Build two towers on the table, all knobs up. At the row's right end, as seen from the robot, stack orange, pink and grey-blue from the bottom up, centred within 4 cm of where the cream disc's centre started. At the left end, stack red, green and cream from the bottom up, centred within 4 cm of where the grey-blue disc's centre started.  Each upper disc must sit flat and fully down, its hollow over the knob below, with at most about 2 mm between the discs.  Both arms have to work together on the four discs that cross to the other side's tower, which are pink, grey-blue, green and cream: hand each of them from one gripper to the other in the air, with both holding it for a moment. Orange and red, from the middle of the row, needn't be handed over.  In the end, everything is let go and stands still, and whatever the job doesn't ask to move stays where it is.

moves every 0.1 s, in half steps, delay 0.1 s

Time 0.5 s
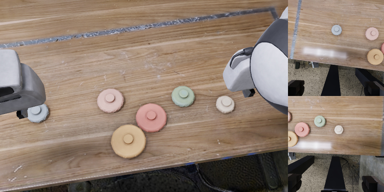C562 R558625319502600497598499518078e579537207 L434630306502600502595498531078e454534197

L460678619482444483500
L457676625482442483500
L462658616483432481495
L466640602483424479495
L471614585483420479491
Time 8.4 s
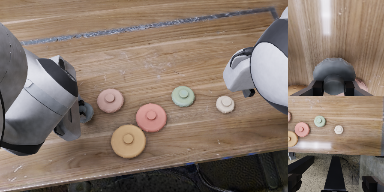C562 R558625319502600497598499518078e579537207 L459687339537593507482499598026e447548269

L500548498
L501534506
L500520510
L500512514
L500508512
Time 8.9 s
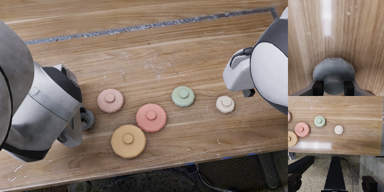C562 R558625319502600497598499518078e579537207 L459694337536593506482500598026e447551273

L500508510
L501510508
L501510508
L501508506
L499506504
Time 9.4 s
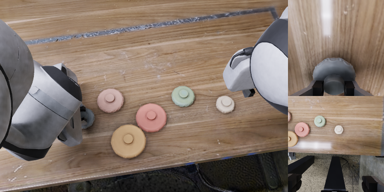C562 R558625319502600497598499518078e579537207 L459694338536593507482500598026e447552273

hold
hold
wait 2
R494520513501494504500 L500498500500500500521
R486538524505488507500 L500496500500500500521
R472580548508474513500 L500496498500500500515
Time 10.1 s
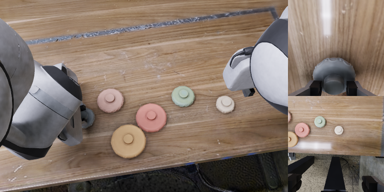C562 R558625320501600499598499519078e579537209 L459695338537593507482500598040e446552274

R460618565509466520500
R450648577509458524500 L502476498
R446664587506456525500 L502456498
R446670593507454523500 L521442497
R447672597509452522500 L539432496
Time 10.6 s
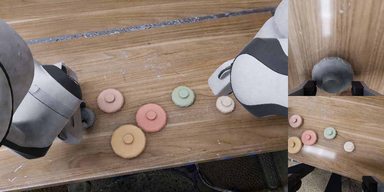C562 R552639330489599508592507539078e580532224 L459694339537593507482499598045e446552274

R453658596513446522495 L580438492
R460634589515444522495e397536701 L614450485
R468602576515452519491e412538653 L592466478
R471586569521446523491e430542627 L611474476495502505500
R472578563524440528491 L625476478497500506500
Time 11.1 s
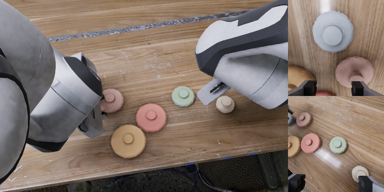C562 R543664343469594509572517568061e568533260 L474687341539592508483499599045e453549270

R472574554524434532492 L634476482
R472570552525432536491 L640476487
R476568551525432538500 L608478492
R478566549525434538500 L577484498
R479564545523436538500 L536490501
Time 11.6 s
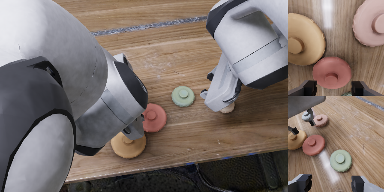C562 R539675350446584505533515593051e562540277 L499685339538592507483500599045e461549269

R477562543523438536500 L512494502
R478556539521444534500 L498496502
R479552535520448531500 L496498501
R482544528515460524500 L496498501
R489536521509468518500 L496498501
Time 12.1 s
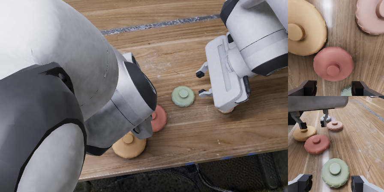C562 R536682356430571494494504600050e562549291 L502684339538592507483500599045e463549269

R494526513505478509500 L496498499
R497516508501486506500 L496498499
R497510504499492504500
R498508502499494504500
R500508500500494502500
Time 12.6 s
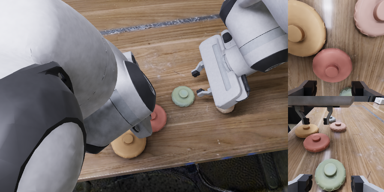C562 R535685358427568489485500599050e563553296 L502684339537593507482500598045e463549269

R500508500 L503498496
R502510500 L501498496
R502508500
R502508500
R500504502
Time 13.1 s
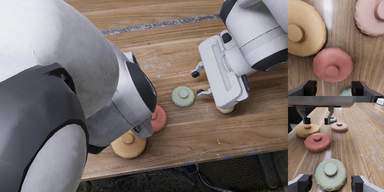C562 R535686358427567488483500599050e563554296 L502684339536593507483500598045e463549269

hold
hold
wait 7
L510514498
L520530499
L527546498
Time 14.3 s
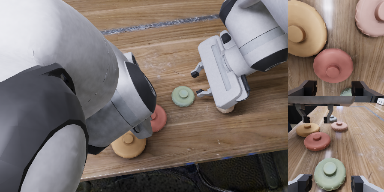C562 R535687358427567487482500598050e563555297 L502684339536593506483500598045e463549269

L532564501
L530570503
L525570508
L520554515
L517540521
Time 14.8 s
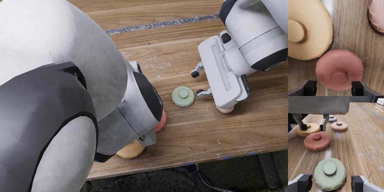C562 R535687358427567487482500598050e563555297 L504689336535594506483500599045e465552272

L515528520
L515524520
L513522518
L513522518
L512522516
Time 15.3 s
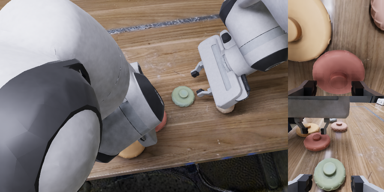C562 R535686359427567487482499598050e563554297 L505692337535593506483500599045e465554274

R501500496 L508520511
R501500496 L505514507
R501500496 L502506502
R503500496
L500500500
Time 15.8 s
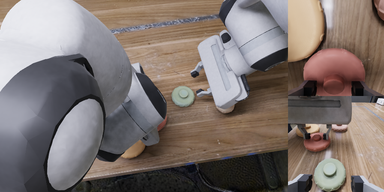C562 R534686358427567487483500598050e563554297 L506695339536593507483500598045e465557277

hold
hold
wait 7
R481508495 L498498500500500500495
R461516488 L498498500500500500495
R446526484 L498498500500500500491
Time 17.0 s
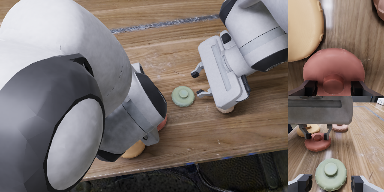C562 R534686358427567487482500598050e563554297 L506695339537593507482500598039e465557277

R438534483 L498498498500500500491
R449540490 L498498498500500500491
R468546499499506504500 L497494495500500500491
R483540506501506504500 L495472495500500500495
R492534511501506504500 L495450495500500500495
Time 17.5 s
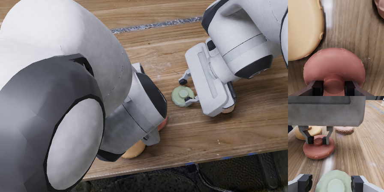C562 R526689354429568485480501598050e559555296 L507695339537593507483500598027e465557277

R494526515503506505500 L482428497500500500495
R491520519503506507500 L468410497500500500506
R491518519505506507500 L436416492
R491516519505504507500 L409430486
R493516517503502505500 L370450478495500503500
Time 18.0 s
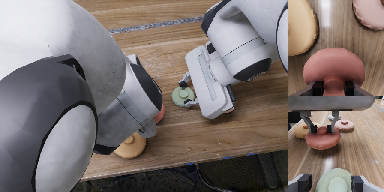C562 R526691353428568486482501598050e559556298 L503688342538592509482498598026e463553274

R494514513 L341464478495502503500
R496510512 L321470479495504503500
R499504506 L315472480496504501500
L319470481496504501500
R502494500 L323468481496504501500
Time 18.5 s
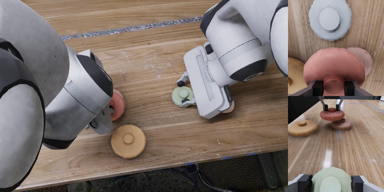C562 R525694355427567487482500598050e559558300 L474687344537593509481498598026e453550271

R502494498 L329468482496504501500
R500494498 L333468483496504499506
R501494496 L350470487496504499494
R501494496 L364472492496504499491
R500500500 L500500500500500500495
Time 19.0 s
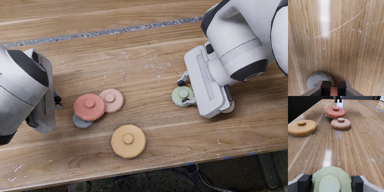C562 R525694356427567487483500598050e559559300 L440686344536593509481498598007e443549270

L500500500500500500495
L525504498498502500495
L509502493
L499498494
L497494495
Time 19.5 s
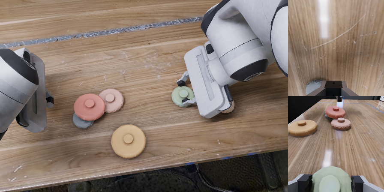C562 R525694356427567487483500598050e559559300 L438686344536593509482498598000e441550270

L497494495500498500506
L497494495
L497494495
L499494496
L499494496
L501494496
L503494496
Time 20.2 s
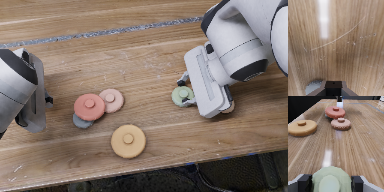C562 R525694356427567487483500598050e559559300 L437686344536593509481498598000e441549270

L505494497
L505494497
L505494497
L505494497
R501498496 L521480497498500500540
R499494494 L537464497498500500540
R499494494 L569450500493500505535
R501494494 L593440500489500508513
R501494494 L606450496477502517500
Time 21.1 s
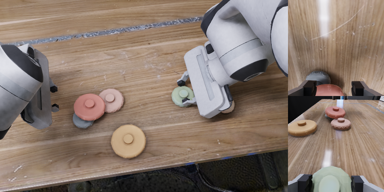C562 R525694356427567487483500598050e559559300 L441684345537593509480498598045e443548269

R499494494 L608462494470504522500
R499494494 L582480494473504520500
R499494494 L557492498477502517500
R501494494 L522500503486502512500
R501494494 L497504506491502509500
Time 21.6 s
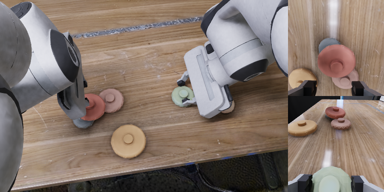C562 R525694356427567487483500598050e559559300 L463676345528596495481511598045e453545264

R501496494 L485506506495502507500
R501496494 L483506506495502505500
R501498494 L487506506495502505500
R501498494 L491506507497502506500
R501498496 L495506509
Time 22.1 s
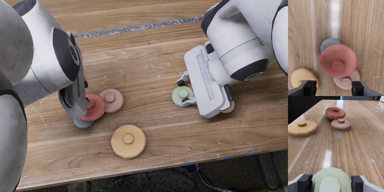C562 R525693355427567487483500598050e559558300 L462676344526596492481513597045e453545264

L497508508
L497510506
L497510504
L497510504
L498506502
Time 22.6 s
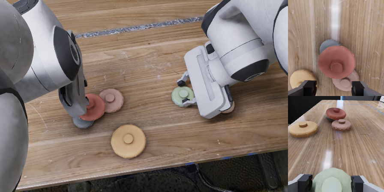C562 R525693355427567487483500598050e559558299 L462676345525597492482513597045e453545265

L500504502
hold
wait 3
L509518497
L515538496504500499500
L519556495
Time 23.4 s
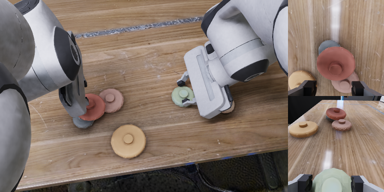C562 R525693355427567487482500598050e559558299 L462677345524597491482513597045e454546266

L519568493
L515562492
L507550493505500497500
L504528499505500495500
L502512502505500495500
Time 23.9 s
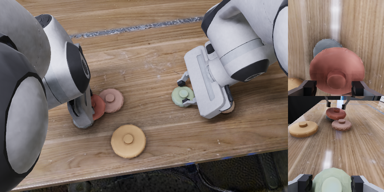C562 R525693355427567487483500598050e559558299 L464687344523597491482513597045e454550271

L503502505505500495500
L505498505505500495500
L506498503505500495500
L506500503505500495500
L504500501
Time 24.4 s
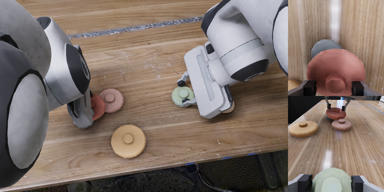C562 R525693355427567487482500598050e559558299 L464688344524597492482513598045e454551272

hold
hold
hold
L501502496
L501502496
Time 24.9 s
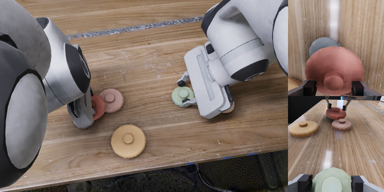C562 R525693355427567487482500598050e559558299 L464688345525596494482511598045e454551272

L501502496
L499500496
hold
hold
hold
hold
L500500500
L500502500
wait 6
L500500500500500500495
L500500500500500500495
L500500500500500500491
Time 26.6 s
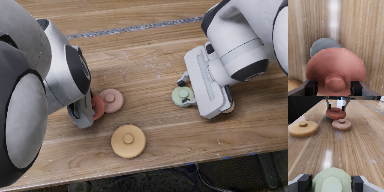C562 R525693355427567487482500598050e559558299 L464689344525597493482511598039e454551273

L500500500500500500491
L500500500500500500491
L500500500500500500491
L502480500507500493495
L502458500517500484495
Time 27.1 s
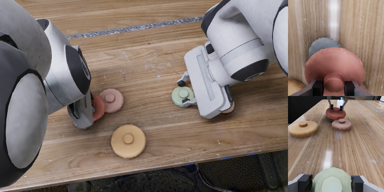C562 R525693355427567487482500598050e559558299 L464689344526596494482511598026e454551272

L494444499521500481495
L481430493523500479506
L451438489516500486500
L427450485511500494500
L391468486
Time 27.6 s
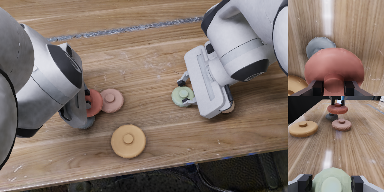C562 R525693355427567487482500598050e559558299 L461684345536593505482502598026e449549270

L367480484
L359486485
L360488487
L387492495
L413498503
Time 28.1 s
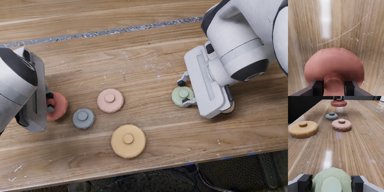C562 R525693355427567487482500598050e559558299 L436684342536593508480499598026e441548268

L446520508496506499500
L468542509496506499500
L484554510496506499500
L492556513496504499500
L494544515
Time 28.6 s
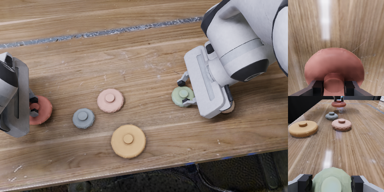C562 R525693355427567487482500598050e559558299 L427688341537593507481500598026e436550270

L495532519
L497516520
L497504520
L497498518
L497496518
